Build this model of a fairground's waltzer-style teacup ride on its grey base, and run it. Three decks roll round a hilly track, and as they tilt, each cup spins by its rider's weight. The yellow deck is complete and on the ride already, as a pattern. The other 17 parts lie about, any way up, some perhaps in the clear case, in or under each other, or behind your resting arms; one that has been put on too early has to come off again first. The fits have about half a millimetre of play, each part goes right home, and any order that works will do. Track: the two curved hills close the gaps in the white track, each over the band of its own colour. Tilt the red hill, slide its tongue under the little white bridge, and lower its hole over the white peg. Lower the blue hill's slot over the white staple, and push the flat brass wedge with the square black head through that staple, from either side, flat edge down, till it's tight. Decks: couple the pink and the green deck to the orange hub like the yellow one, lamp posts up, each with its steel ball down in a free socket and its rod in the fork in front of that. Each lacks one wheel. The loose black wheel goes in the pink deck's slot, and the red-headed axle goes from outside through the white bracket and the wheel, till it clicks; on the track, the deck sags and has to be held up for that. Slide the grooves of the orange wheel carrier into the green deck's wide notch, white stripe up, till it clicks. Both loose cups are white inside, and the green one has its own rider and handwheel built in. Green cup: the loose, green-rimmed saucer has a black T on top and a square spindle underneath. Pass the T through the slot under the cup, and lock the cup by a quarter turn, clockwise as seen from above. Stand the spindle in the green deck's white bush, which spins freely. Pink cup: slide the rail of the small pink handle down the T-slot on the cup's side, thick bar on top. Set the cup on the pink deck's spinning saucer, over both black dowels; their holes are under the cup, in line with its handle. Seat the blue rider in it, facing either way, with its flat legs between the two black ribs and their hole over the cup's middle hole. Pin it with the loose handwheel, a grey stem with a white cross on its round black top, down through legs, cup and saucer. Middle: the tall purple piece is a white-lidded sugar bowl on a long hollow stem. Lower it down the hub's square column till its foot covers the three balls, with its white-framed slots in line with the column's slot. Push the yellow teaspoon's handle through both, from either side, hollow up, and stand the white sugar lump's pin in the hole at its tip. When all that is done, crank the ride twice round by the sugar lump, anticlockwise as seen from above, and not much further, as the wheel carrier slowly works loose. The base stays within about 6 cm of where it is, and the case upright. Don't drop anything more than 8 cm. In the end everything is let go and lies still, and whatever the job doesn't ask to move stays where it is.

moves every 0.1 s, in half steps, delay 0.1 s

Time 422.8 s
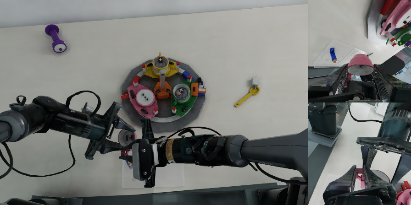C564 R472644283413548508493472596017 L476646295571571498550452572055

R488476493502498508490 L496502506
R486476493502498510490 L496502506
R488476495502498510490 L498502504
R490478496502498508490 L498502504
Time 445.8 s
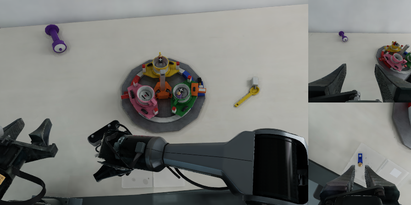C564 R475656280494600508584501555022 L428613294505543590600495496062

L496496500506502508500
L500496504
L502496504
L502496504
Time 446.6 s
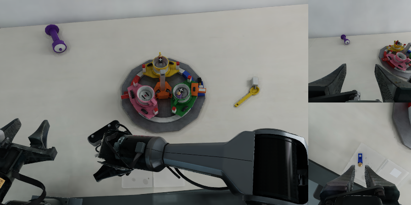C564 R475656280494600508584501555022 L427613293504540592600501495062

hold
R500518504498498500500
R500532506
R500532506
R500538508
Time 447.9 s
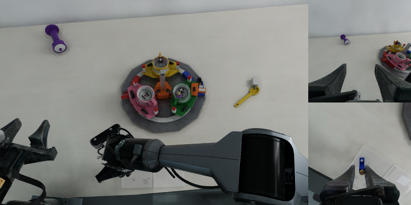C564 R474664280492599507584502555022 L428613293504540592600501495062

R504522506
R506518506
R506516504
R506516506
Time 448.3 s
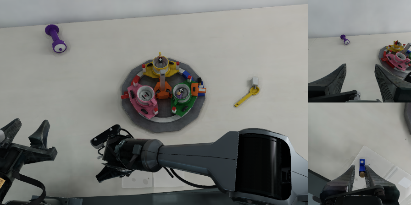C564 R473665280492599507584502555022 L428613293504540592600501495062

R506514506
R506514506
R506512504
R504508502
hold
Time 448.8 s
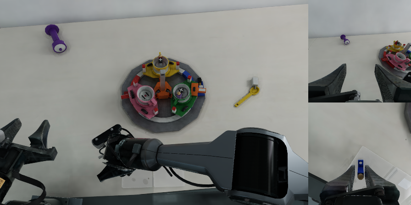C564 R474667281494600507584501555022 L428613293504540592600501495062

hold
hold
R500500500500500500479
R500500500500500500479
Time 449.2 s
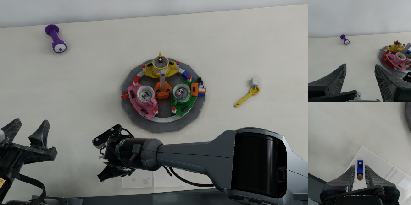C564 R474667281494600507583501555017 L428613293504540592600501495062

R500500500500500500490
R500500500500500500490
R500500500500500500490
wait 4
R500490500
R502482500498500502490
R502468500
R502454500
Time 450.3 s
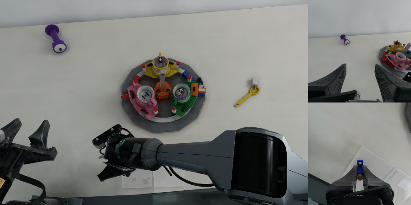C564 R474667281494600507583502555012 L428613293504540592600501495062

R502438510
R499426522
R501420552502496506490
R504418576504494508490
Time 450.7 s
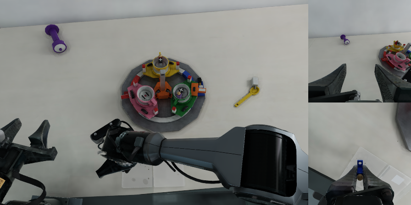C564 R474660283493600506583502555012 L428613293504540592600501495062

R510426585506494508490
R514434583506494508490
R516438577504492506490
R511452551504494504490
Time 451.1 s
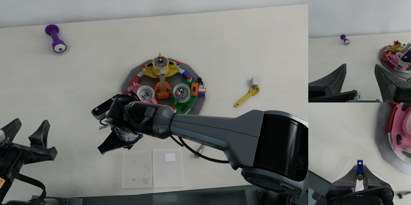C564 R476651297490599508581504558012 L428613293504540592600501495062

R513456551504494506490
R517458557506494506490
R519458561506494506490
R522458571508494506490
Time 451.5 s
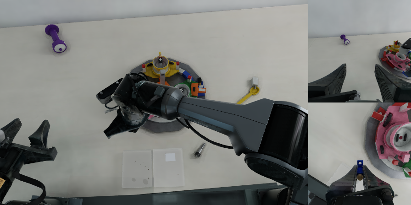C564 R479648307488599508579504561012 L428613293504540592600501495062

R526460573508494508490
R528464572508494506490
R527468565508494506490
R521472557508494506490
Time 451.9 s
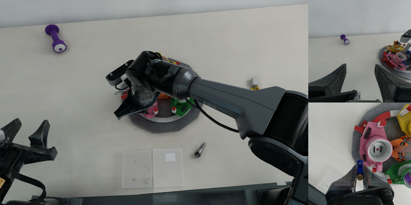C564 R484645319486598511578504563012 L428613293504540592600501495062

R518474549508494508490
R510482541508496508490
R506486536508496508490
R499496524506498506490
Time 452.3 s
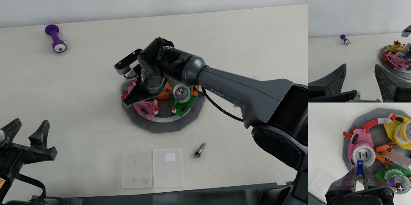C564 R488644327484598512576504565012 L428613293504540592600501495062

R495504514504498504490
R494504506
R494510502
R494512502
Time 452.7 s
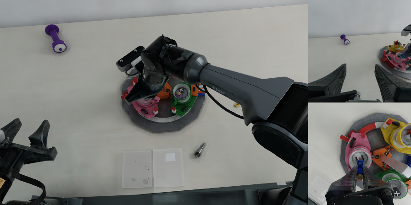C564 R488645329483597514575504566012 L428613293504540592600501495062

R494510502
R494508502
R494506504
R494508502
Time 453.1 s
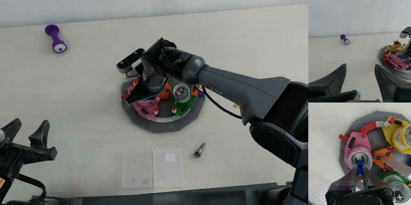C564 R488648329483598514575504566012 L428613293504540592600501495062

R494510502
R496506502
R496500502
R496496502
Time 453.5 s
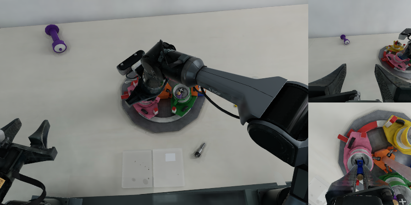C564 R488650329483597514575504566012 L428613293504540592600501495062

R496496502
R496496502
R496496502
R496496500
R496496500
R498496500
R498496500
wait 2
R498498500504500504490
R496496500508500506490
R498496500508500506490
hold
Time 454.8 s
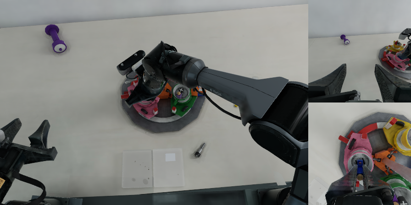C564 R487650330480597516575505566012 L428613293504540592600501495062

hold
hold
hold
hold
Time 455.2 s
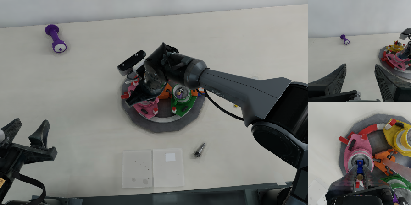C564 R487650330479596517575505566012 L428613293504540592600501495062

hold
hold
hold
hold
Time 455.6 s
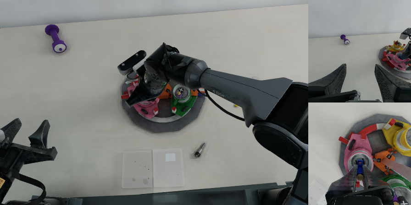C564 R487649330479596517575505566012 L428613293504540592600501495062

hold
R500500502500488500490
R502500502502478498490
R502500502504470498490
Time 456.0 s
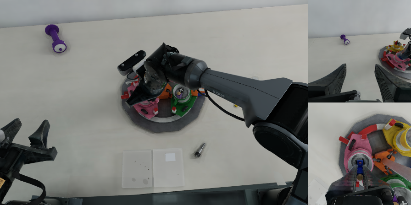C564 R487649330479596517573504568012 L428613293504540592600501495062

R502500504504468498490
R502500504504468498490
R502500504504468496490
R502500504502478498490
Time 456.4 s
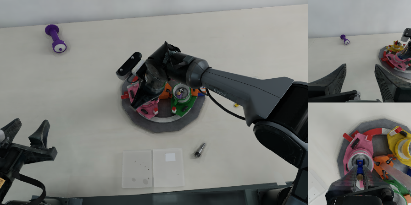C564 R487649330478596516559501581012 L428613293504540592600501495062

R502500502500490500490
hold
hold
hold
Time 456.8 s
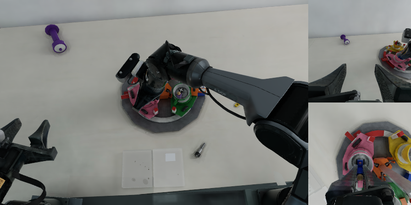C564 R488649330477596516553499585012 L428613293504540592600501495062

R502502502
R504502502496504502490
R502504500
R502504500
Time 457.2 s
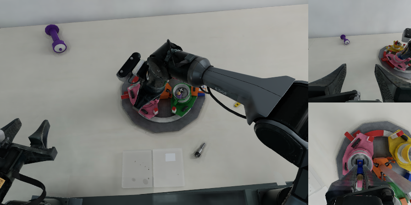C564 R488649330477596515554500584012 L428613293504540592600501495062

R500506500
R500510500
R500512500
R500514500
R500514500
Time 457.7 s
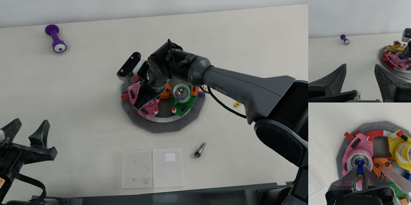C564 R488649330476596515554501584012 L428613293504540592600501495062

R500512500
R500512500
R500512498
R500512498
R500510498
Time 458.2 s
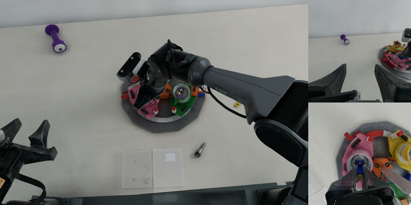C564 R488650330476596515555501584012 L428613293504540592600501495062

R500508500
R500504500
hold
hold
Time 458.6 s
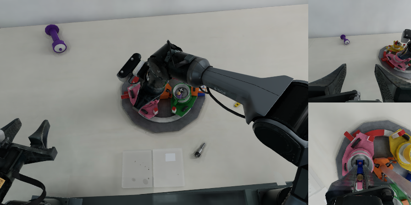C564 R488650330476596514555501584012 L428613293504540592600501495062

R500502500500500500514 L500500500500500500467
R500502500500500500507 L500500500500500500467
L500500500500500500482
hold
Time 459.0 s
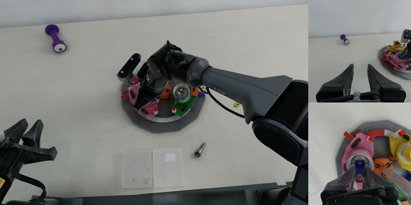C564 R488651330476596514555501584020 L428613293504540592600501495031

hold
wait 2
R504486498 L519494511492508496500
R506472496498498502500 L539488524482516493500
R514456495498500502500 L560486535474522491500
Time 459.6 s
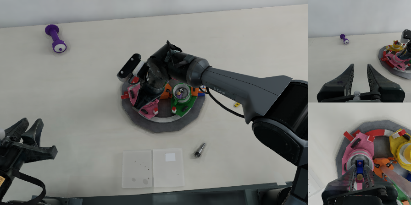C564 R488651330476596514555501584019 L429612294506542590600500494030

R522440495 L572488538470524491500
R518442497502502502500 L561492529476520491500
R532438504506506504500 L561498525476516493500
R548434508510512508500 L567504525476516497500
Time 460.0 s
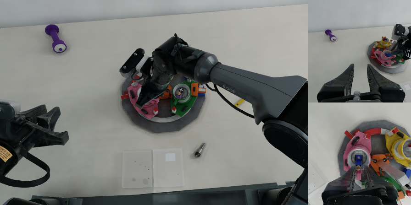C564 R490644330475596514556502583019 L439609300519554582598493481030

R561434513510514508500 L575506526474518497500
R567436513512516509500 L575508526476516499500
R567438513513518511500 L579512522478516501500
R570438511513518511500 L583516518476514501500
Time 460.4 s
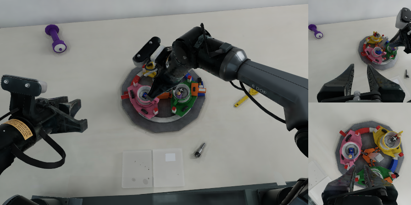C564 R499635331472594520562502578019 L451610305528564571596489472030

R550454508512514509500 L558512511484510501500
R552456505512514509500 L556516507484508503500
R560454501514516509500 L564522505484510505500
R572448502516518509500 L578522506482512505500
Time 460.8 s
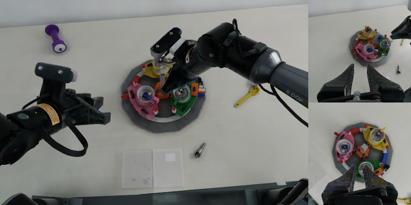C564 R508628332469591527569501573019 L463613308532572562594486467030

R554458505512512507500 L554518503486508505500
R556460501514514507500 L554524499488508507500
R564460495514516509500 L562526495488508507500
R577456490515518511500 L574530494486510507500
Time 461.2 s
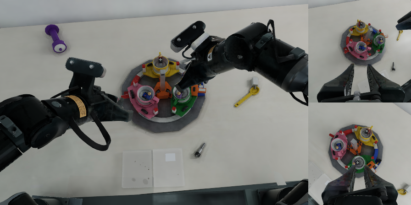C564 R518622331468588535575501566019 L474617309533578553592486463030

R556464495514514507500 L552522495490508505500
R555468491516514507500 L551524490490508507500
R563468485516518509500 L559530485488508509500
R577466480517522511500 L571538482486508509500
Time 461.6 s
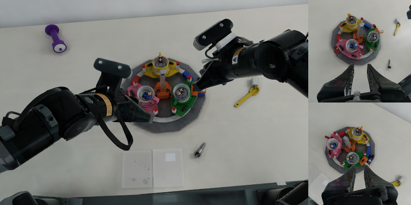C564 R528617329467584544581501559019 L484621308533583546590486460030

R557472487514516507500 L549528484492506508500
R555476485516516507500 L547528482494506508500
R561478479518518507500 L553532477492506510500
R574476472520520507500 L565540473489508511500
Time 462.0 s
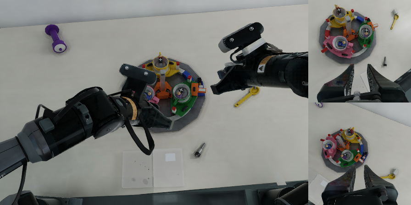C564 R538613326468579553586501550019 L494627305531587539589487457030

R555480481516514505500 L545530478494506510500
R551484479516516505500 L541532476494506510500
R553488475518518507500 L545536472494506510500
R564490467522522507500 L556544465493508512500
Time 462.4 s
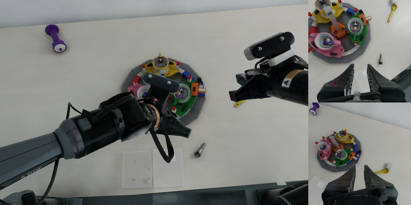C564 R548611322471573562591501542019 L504633302528590533588489454030

R547490478516516505500 L537532472496506510500
R545494476516516505500 L536534470496506510500
R547496472518518505500 L540538466496506510500
R556500465522520505500 L548548458495506512500
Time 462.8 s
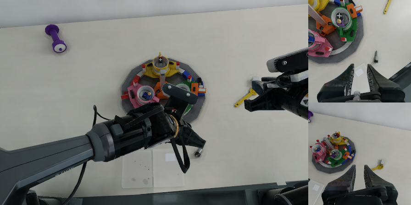C564 R556611317475566570595502532019 L512640297525592529587492451030

R541498476516514505500 L534534468498504510500
R537502476518514503500 L530534465498504510500
R533502474520514503500 L530536463498506510500
R533508474518516505500 L530538461498506510500
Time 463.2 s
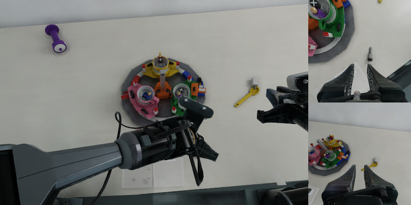C564 R563612312480559578597502523019 L519647291522594526585495448030

R533504478516516503500 L526536465500506510500
R523500487512510501500 L515520477500502508500
R521502487512510501500 L509516486
R521504487512510501500 L504516492
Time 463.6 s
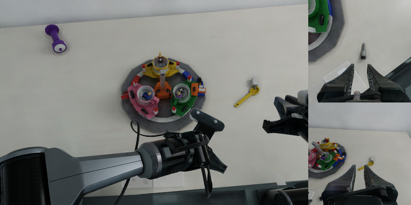C564 R568614308485553584599503515019 L523653286518595523584497446030

R521504487512510501500 L502516494
R519504489512510501500 L504514494502502502500
R516502491512508503500 L506510496
R514502491510508500500 L508510496
